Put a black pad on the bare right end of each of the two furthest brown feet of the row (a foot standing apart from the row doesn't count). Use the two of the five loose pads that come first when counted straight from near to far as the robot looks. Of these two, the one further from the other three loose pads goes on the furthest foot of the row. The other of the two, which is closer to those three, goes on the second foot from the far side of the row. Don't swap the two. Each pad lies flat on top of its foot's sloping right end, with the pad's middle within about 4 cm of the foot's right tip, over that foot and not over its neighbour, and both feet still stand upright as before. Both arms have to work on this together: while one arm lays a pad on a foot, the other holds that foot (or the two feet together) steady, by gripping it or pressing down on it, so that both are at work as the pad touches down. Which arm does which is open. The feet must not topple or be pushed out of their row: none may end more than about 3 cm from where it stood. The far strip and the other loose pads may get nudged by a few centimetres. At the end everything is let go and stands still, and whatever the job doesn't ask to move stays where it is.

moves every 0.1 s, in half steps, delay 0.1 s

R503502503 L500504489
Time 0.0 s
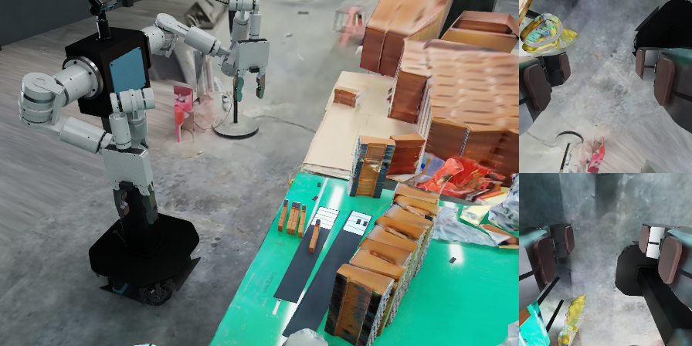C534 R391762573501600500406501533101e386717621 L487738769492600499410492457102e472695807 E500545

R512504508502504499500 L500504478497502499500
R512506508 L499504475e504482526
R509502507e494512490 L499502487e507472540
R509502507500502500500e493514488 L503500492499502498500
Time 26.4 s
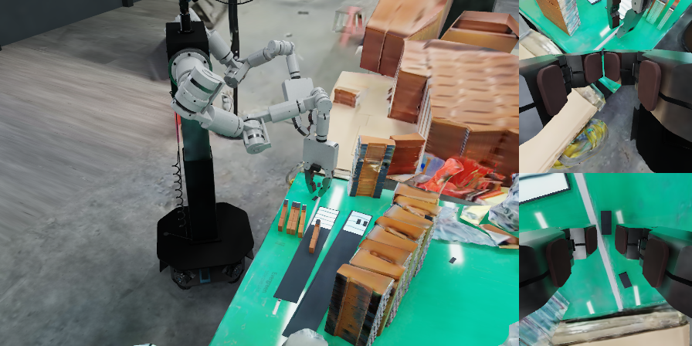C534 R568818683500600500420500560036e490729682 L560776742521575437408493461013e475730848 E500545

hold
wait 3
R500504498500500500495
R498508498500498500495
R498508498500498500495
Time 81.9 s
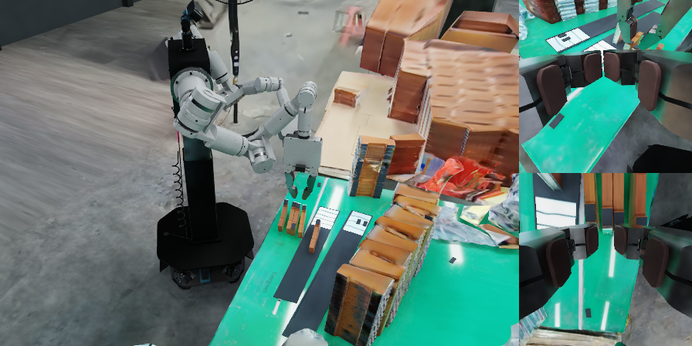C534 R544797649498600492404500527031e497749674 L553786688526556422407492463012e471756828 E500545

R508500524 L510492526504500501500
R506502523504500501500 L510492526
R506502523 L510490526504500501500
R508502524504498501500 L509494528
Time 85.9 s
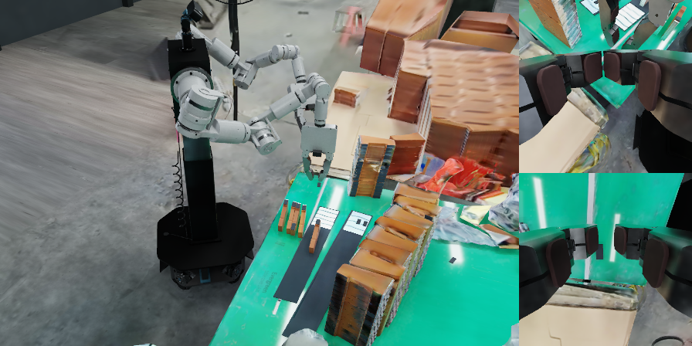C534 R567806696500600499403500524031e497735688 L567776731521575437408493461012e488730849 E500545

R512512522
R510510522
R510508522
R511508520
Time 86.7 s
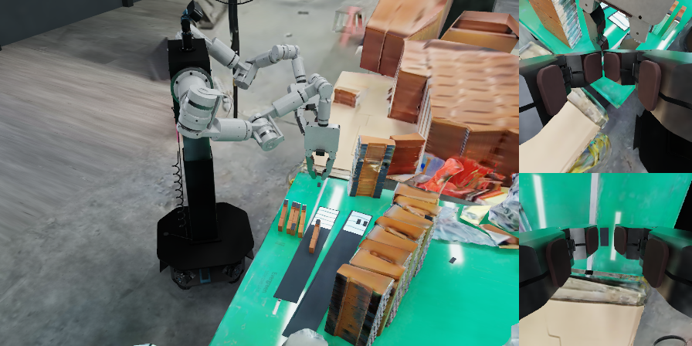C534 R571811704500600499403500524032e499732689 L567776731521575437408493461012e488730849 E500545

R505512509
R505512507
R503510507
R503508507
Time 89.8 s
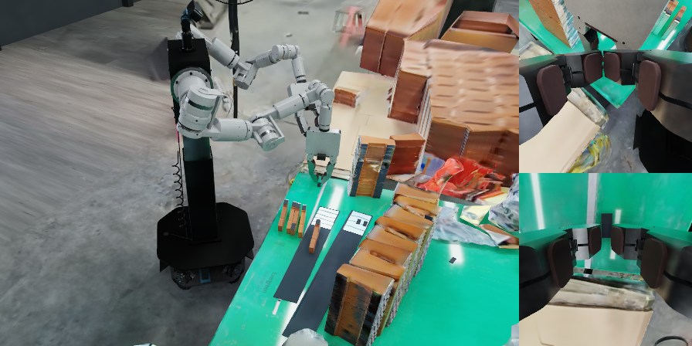C534 R574819709500600500403500524025e499732689 L567776731521575437408493461012e488730849 E500545

R497506504500500500495
R498506500
R498506500
hold
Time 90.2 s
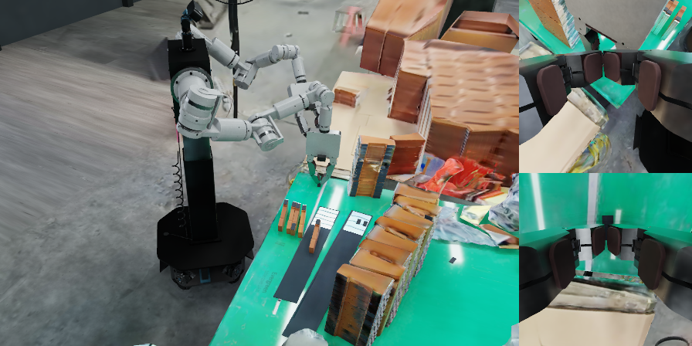C534 R574821708500600500403500524019e498732689 L567776731521575437408493461012e488730849 E500545

R500504500500498500496
R500504500500498500495
R500504500
R500504500
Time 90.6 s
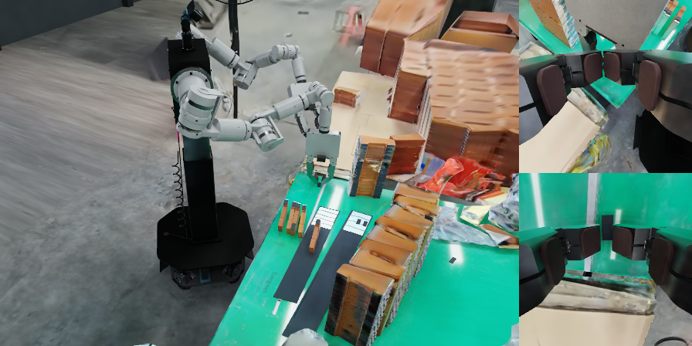C534 R574821709500600500403500523014e498732689 L567776731521575437408493461012e488730849 E500545

R500504498
R500504500
R500504500
R500504500
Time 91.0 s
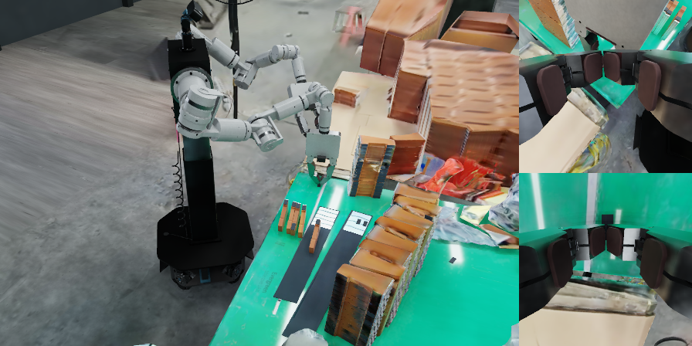C534 R574822709500600500403500523015e498732689 L567776731521575437408493461012e488730849 E500545

R500506500
R500504500
hold
hold
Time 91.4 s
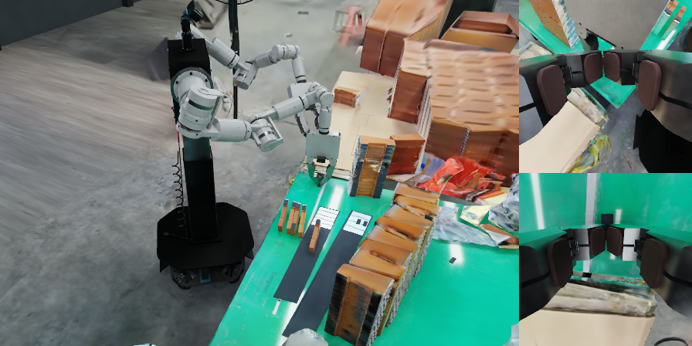C534 R574823709500600500403500523015e498733689 L567776731521575437408493461012e488730849 E500545

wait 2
R498502500
R498504500
R496504499500504500500
R496504499500506500500
R494502499500508500500
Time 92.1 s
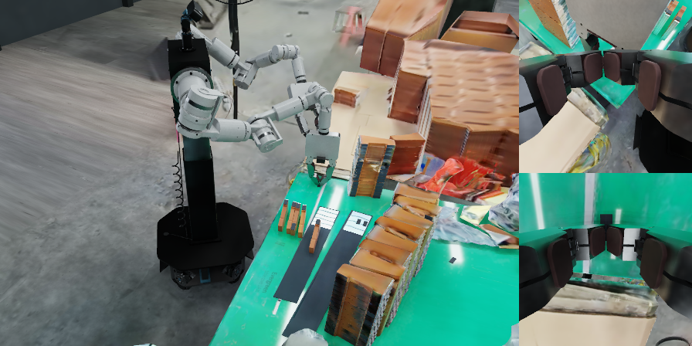C534 R573823709500600501403500525015e497733689 L567776731521575437408493461012e488730849 E500545

R494500499500512500500
R494500499500512500500
R494502497500510500500
R496502497
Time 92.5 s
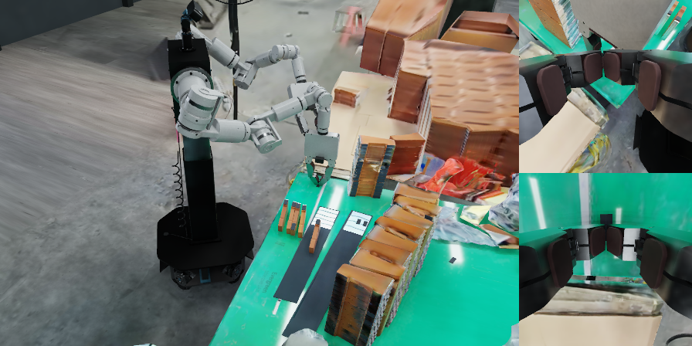C534 R573823709500600500405500533015e497734689 L567776731521575437408493461012e488730849 E500545

R496500499500506500500
R496500499500508502500
R496502497500506500500
R496502497500508500500
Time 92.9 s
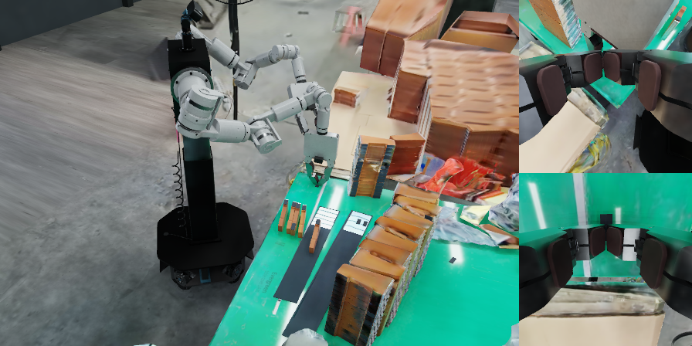C534 R572823709500600500407500537015e496735689 L567776731521575437408493461012e488730849 E500545

R494502499500510500500
R496500499500508500500
R496500499500506500500
R494500499500508500500
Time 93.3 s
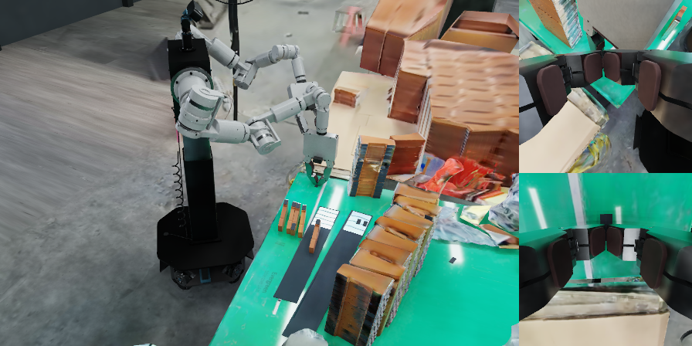C534 R571823708500600500410500543015e496736689 L567776731521575437408493461012e488730849 E500545

R496502497500508500500
R496502497500506500500
R494502499500508500500
R496502499500506500500
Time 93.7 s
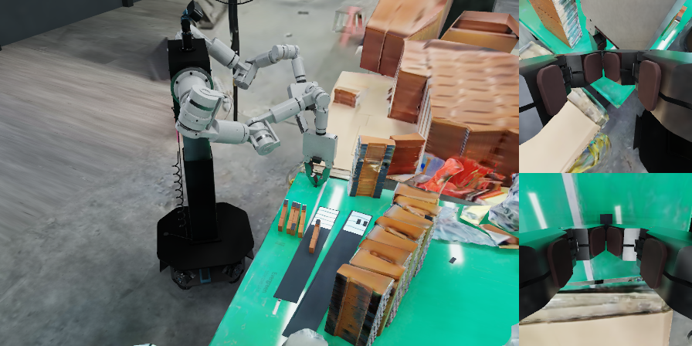C534 R570823708501600501412500548015e495737689 L567776731521575437408493461012e488730849 E500545

hold
hold
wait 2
R496500499500506500500
R492500497500514500500
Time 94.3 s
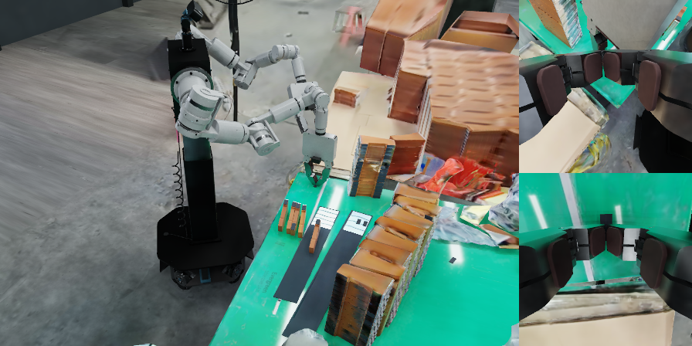C534 R570823708501600501413500550015e494737689 L567776731521575437408493461012e488730849 E500545

R491502496500518502500
R489502496500520502500
R489500496500522500500
R489502496500522500500
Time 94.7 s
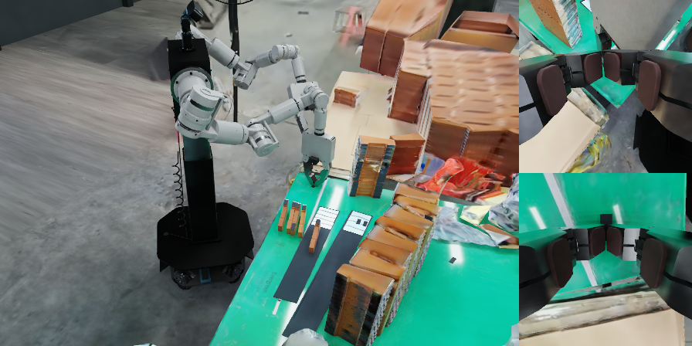C534 R568823707500600501422500562015e493739689 L567776731521575437408493461012e488730849 E500545

R487502496500520500500
R487500496500520500500
R488502498500522500500
R488502498500522500500
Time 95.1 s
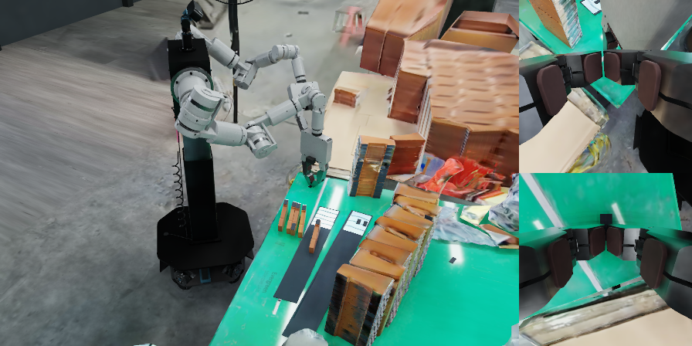C534 R566823706501600501433500574015e491741689 L567776731521575437408493461012e488730849 E500545

R489500496500520500500
R489502496500522500500
R489502496500522500500
R489502496500520500500
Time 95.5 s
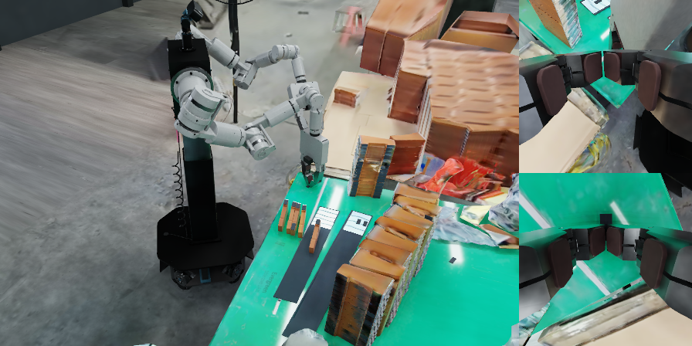C534 R563823706501600501446500584015e490743688 L567776731521575437408493461012e488730849 E500545

R489502496500520500500
R487502496500522500500
R487500496500522500500
R487502496500522500500
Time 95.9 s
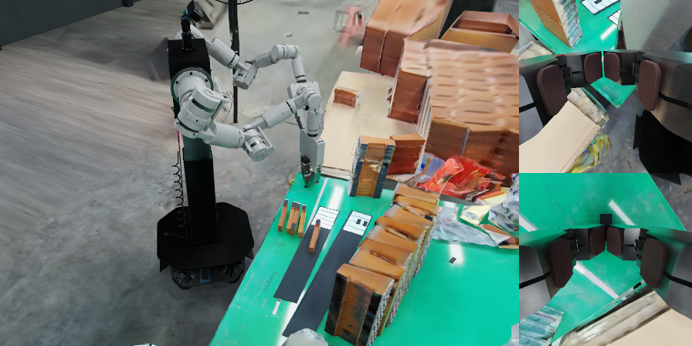C534 R561823705501600501461500592015e488745688 L567776731521575437408493461012e488730849 E500545

R489502496500522500500
R486502498500522502500
R487502496500520502500
R489500496500520500500
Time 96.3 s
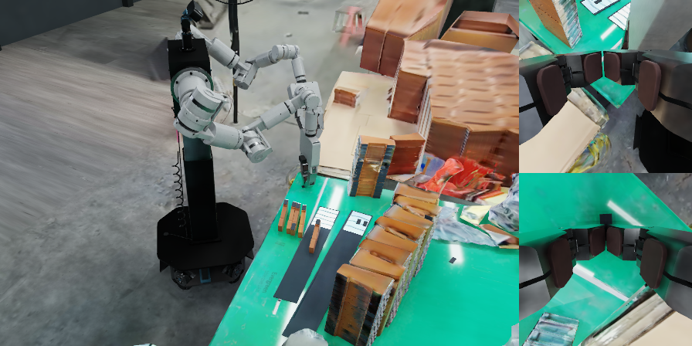C534 R558823704501600500477500597015e486747688 L567776731521575437408493461012e488730849 E500545

R489500496500522500500
R487502496500522500500
R488502498500520500500
R488502498500520500500
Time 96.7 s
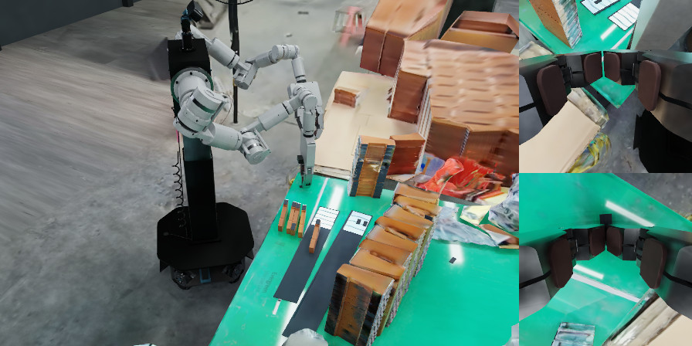C534 R556823703501600500494500600015e484749687 L567776731521575437408493461012e488730849 E500545

R489502496500522500500
R489500496502520500500
R492500497502512500500
R492502499500510500500
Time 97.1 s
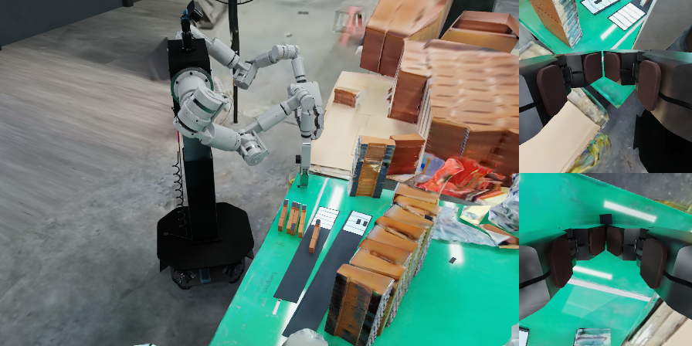C534 R554823702502600501508499600015e483750687 L567776731521574437408493461012e488730849 E500545

R492502499500514500500
R492502497500514500500
R494502497500508502500
R494502499500506502500
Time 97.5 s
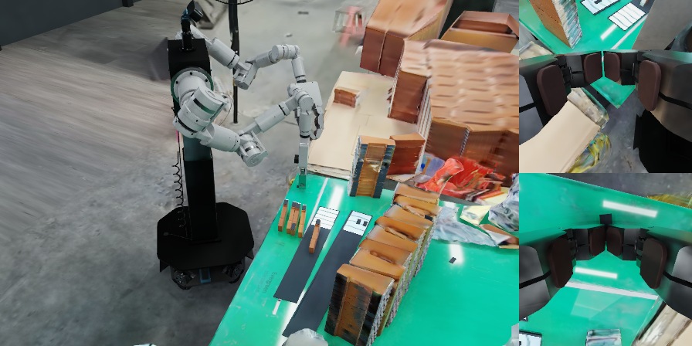C534 R553823702502600501517499599015e481751687 L567776731521574437408493461012e488730849 E500545

R494500499500510500500
R494500499500510500500
R494502499500508500500
R494502497500506500500
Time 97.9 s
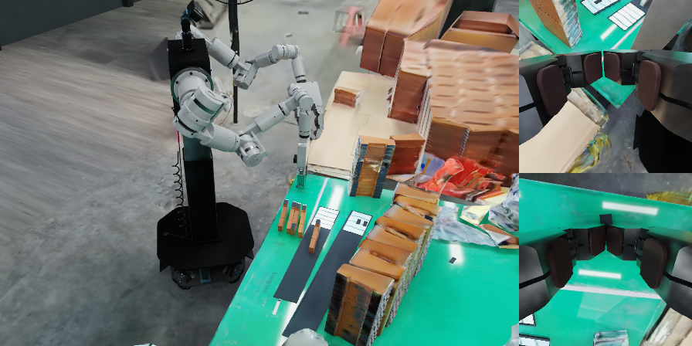C534 R552823702502600501524499597015e481751687 L567776731521574437408493461012e488730849 E500545

R494502497500508500500
R494502499500508500500
R494500499500508500500
R494500499500508502500
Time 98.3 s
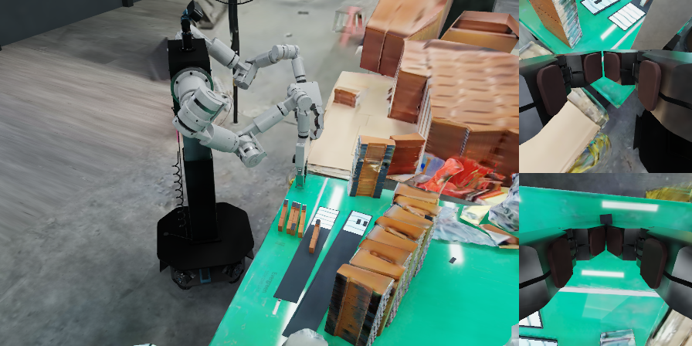C534 R551823701502600501529499596015e480752687 L567776731521574437408493461012e488730849 E500545

R494502499500508502500
hold
R496502499500506500500
R494502499500508500500
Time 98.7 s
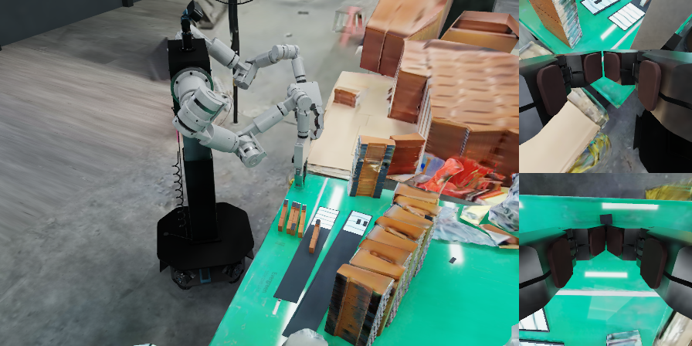C534 R550823701502600500534499594015e480752687 L567776731521575437408493461012e488730849 E500545

R494500497500508500500
R496500497500506500500
R498502500
hold
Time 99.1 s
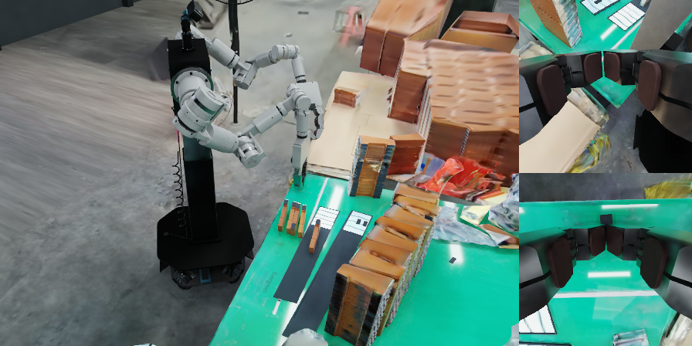C534 R549823701502600500538499592015e479753686 L567776731521574437408493461012e488730849 E500545

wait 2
R493502503500502500500
R487502504500504502500
R492502501
R500500500500500500500
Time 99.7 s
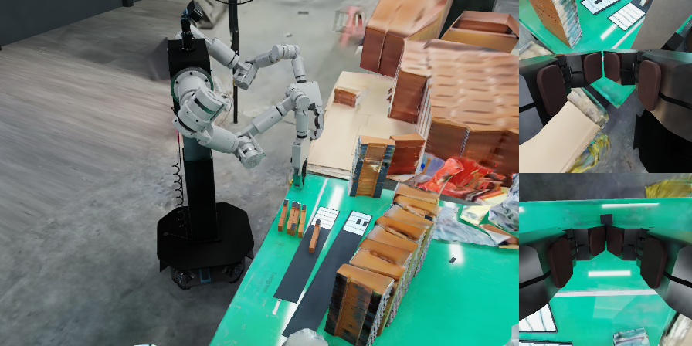C534 R549823700502600500539499592015e479753686 L567776731521574437408493461012e488730849 E500545

R500500500500500500500
R497504504
R504502499
R511500494
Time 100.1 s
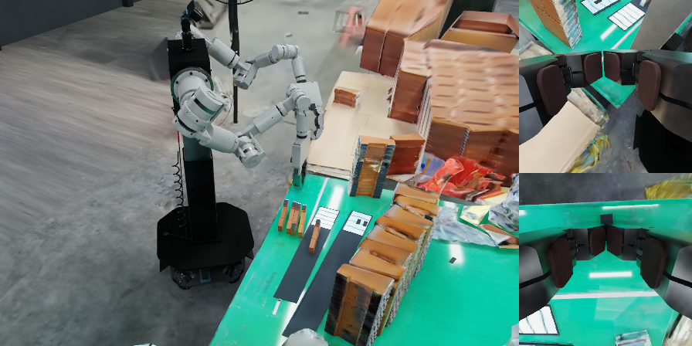C534 R549823700501600500540499592015e480753686 L567776731521574437408493461012e488730849 E500545

R511500498
R504500499
hold
hold
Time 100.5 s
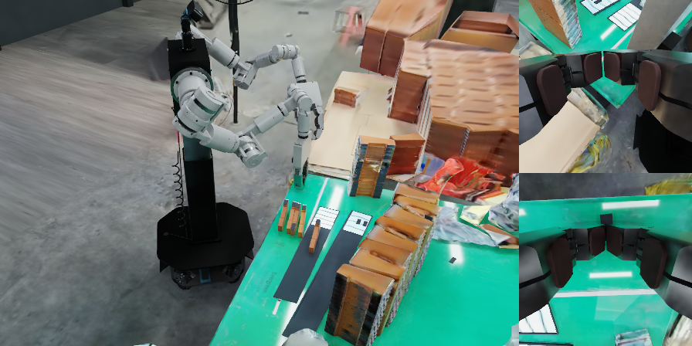C534 R550823700501600500540499592015e481752686 L567776731521574437408493461012e488730849 E500545

R498500500
R496498499
R493498503
R491500505500502500500
R493502503
R491500503
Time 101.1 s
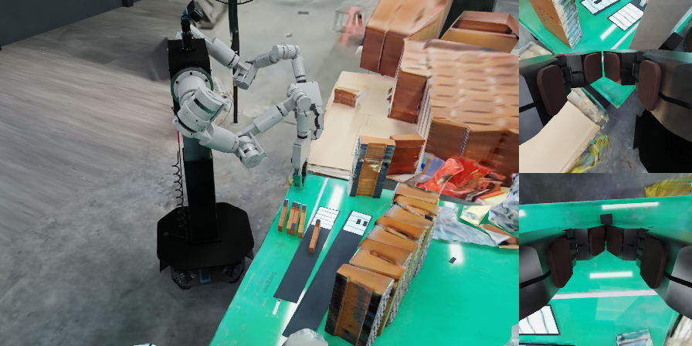C534 R549823700501600500541499591015e480753686 L567776731521574437408493461012e488730849 E500545

R491500503500502500500
R493502503
R493500503500502500500
R491500503
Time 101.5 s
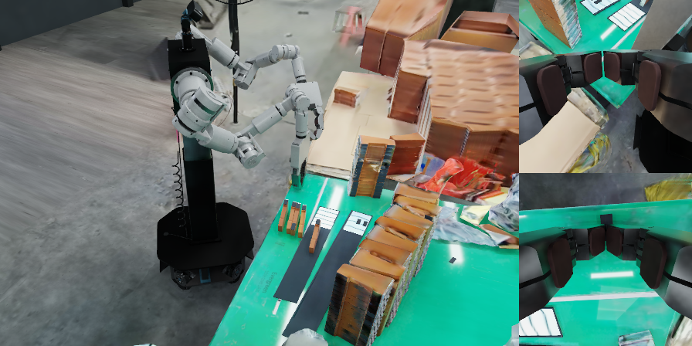C534 R547823700501600500542499591015e479753686 L567776731521574437408493461012e488730849 E500545

R493500503
R493500503500502500500
R493500503
R496502501
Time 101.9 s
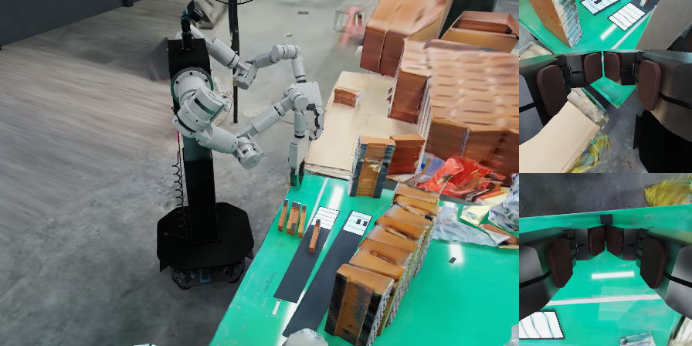C534 R546823701501600500543499590015e478754686 L567776731521574437408493461012e488730849 E500545

R496502501
R496500501500502502500
R495500503
R496500501
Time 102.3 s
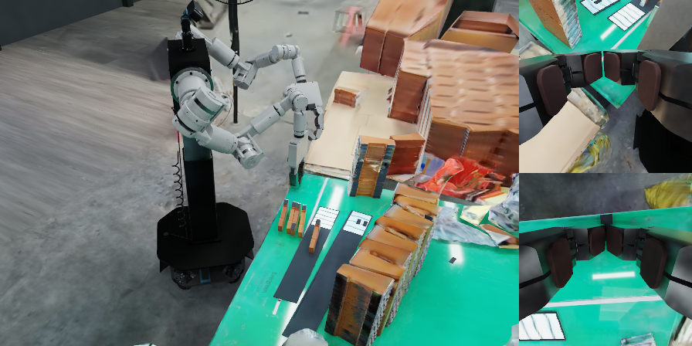C534 R545823701501600500544500590015e478754686 L567776731521574437408493461012e488730849 E500545

R496500501
R496500501
R496502501
R495500503502502500500
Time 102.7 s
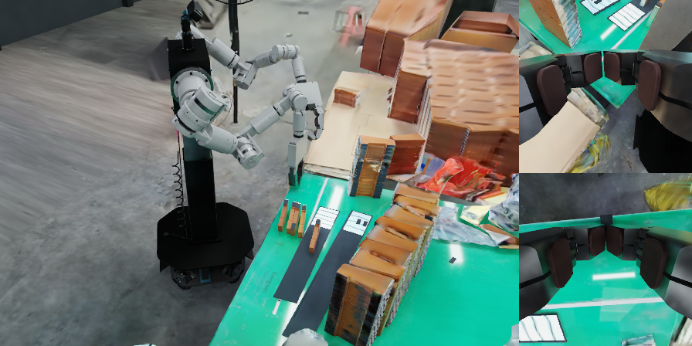C534 R544823702501600500544500590015e477754686 L567776731521574437408493461012e488730849 E500545

R496500501
R498500502
hold
hold
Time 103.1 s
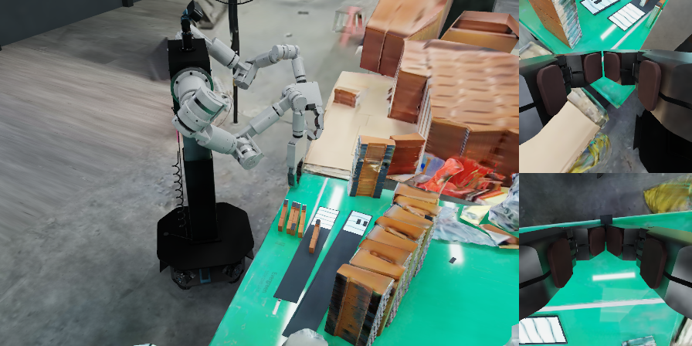C534 R543823702500600501545499589015e477755686 L567776731521574437408493461012e488730849 E500545

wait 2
R498502500
R496502501
R493500503
R494500501
R496498501
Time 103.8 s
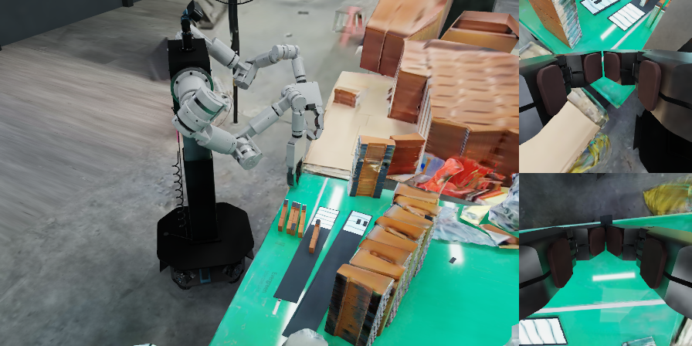C534 R542823702500600501545499589015e476755686 L567776731521574437408493461012e488730849 E500545

R498496502
R498490502
R496486501
R493492503498496498513
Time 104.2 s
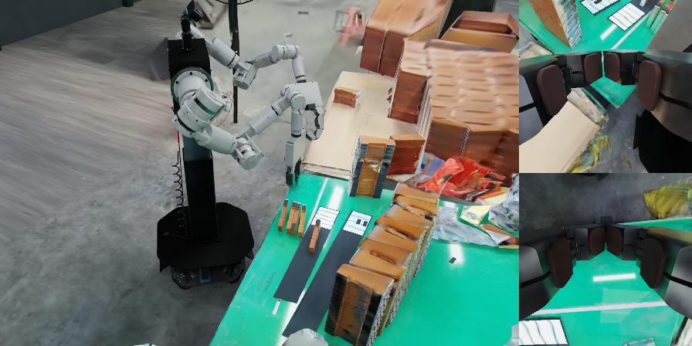C534 R541822703500600501545500589015e476755686 L567776731521574437408493461012e488730849 E500545

R489500504498494498513
R489502504
R491500505500498500500
R491500503500496500500
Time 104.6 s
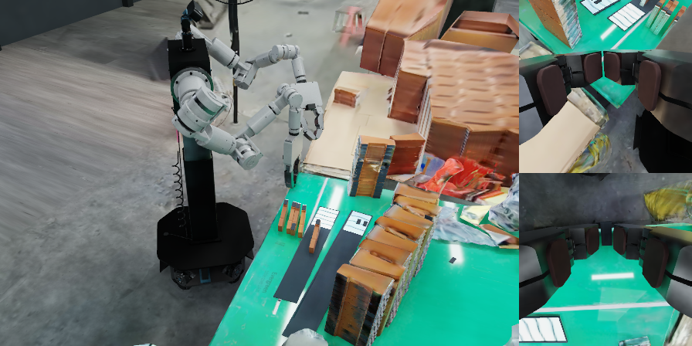C534 R539821704501600500542500591026e475756685 L567776731521574437408493461012e488730849 E500545

R491500503
R491500503
R495500503500498500500
R495502503500496500508
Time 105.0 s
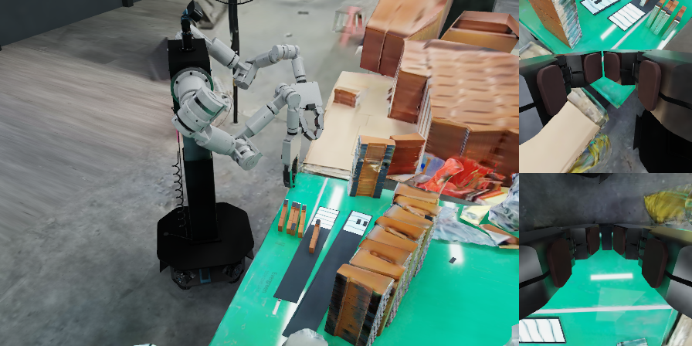C534 R538821704501600500541500591027e474757685 L567776731521574437408493461012e488730849 E500545

R495500503500496500509
R494498501
R494498501
R496500501
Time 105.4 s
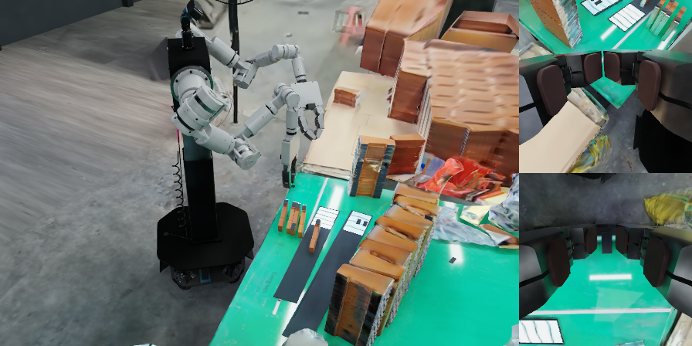C534 R536821705501600500539500592036e473756685 L567775731521574437408494461012e488729849 E500545

R496500501498498500500
R495498503
R495496503
R496498501500498500500
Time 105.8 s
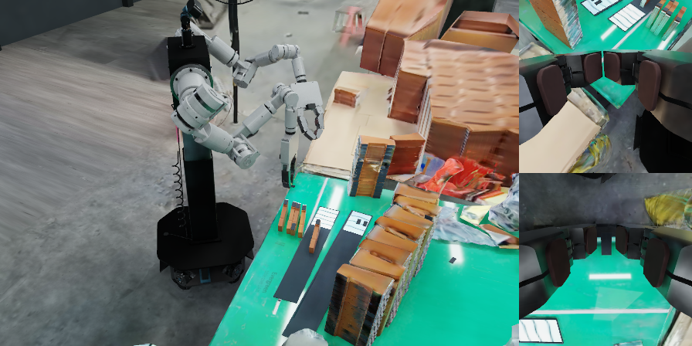C534 R536821705501600499538500593036e471755685 L567775731521574437408494461012e487728849 E500545

R496500501
R495500503
R495498503500498500500
R494496501
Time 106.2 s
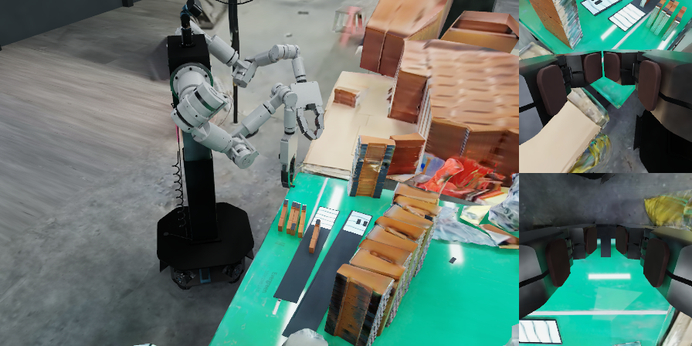C534 R535821705501600500537500593036e470754684 L567775731521574437408494461012e487728849 E500545

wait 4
R500502500
R500504500
R500506500
R500504500
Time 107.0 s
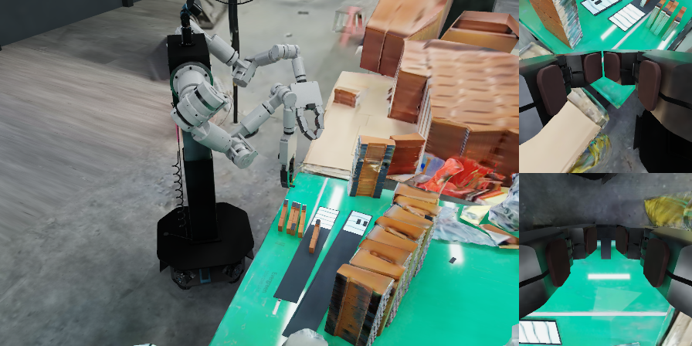C534 R534821706502600500537500593036e469754684 L567775731521574437408494461012e487727849 E500545

R500504500
R500504500
R500504498
R500504498
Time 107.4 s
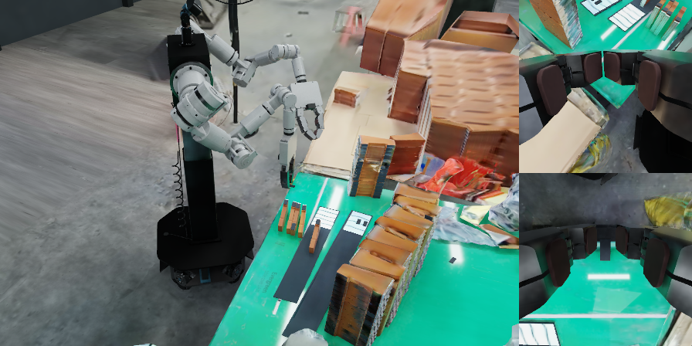C534 R534822706502600500536500593036e469755684 L567775731521574437408494461012e487727849 E500545

R500504500
R500504500
R498504500
R498504500
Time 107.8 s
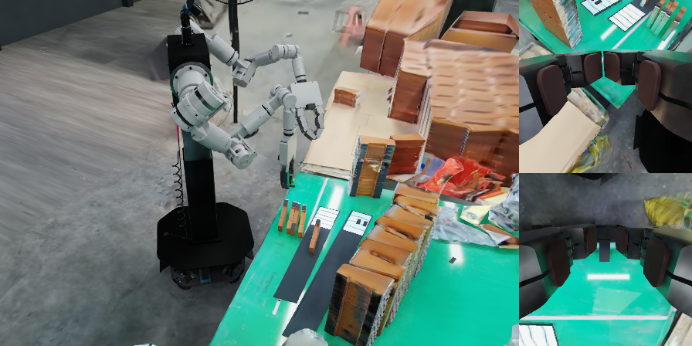C534 R534823706502600500536500593036e468755684 L567775731521574437408494461012e487727849 E500545

hold
R500502500
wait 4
R500500498500500500495
R501500494500500500495
